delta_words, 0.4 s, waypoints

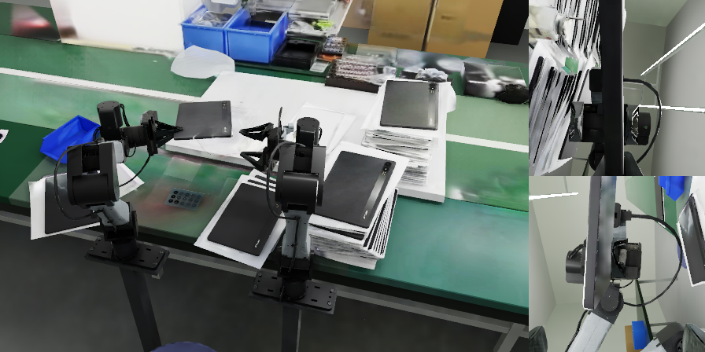R -51 776 1057, -94 1 34, -1 100 -7, 69. L -236 768 1102, 97 2 25, -2 -99 15, 5. Camera 1007, 0 64 76, 100 0 0

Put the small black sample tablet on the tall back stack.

R up 12 near 1 tipaway 3 open 1 L up 16 near 2 tipaway 7 cw 1 tipleft 1 close 5
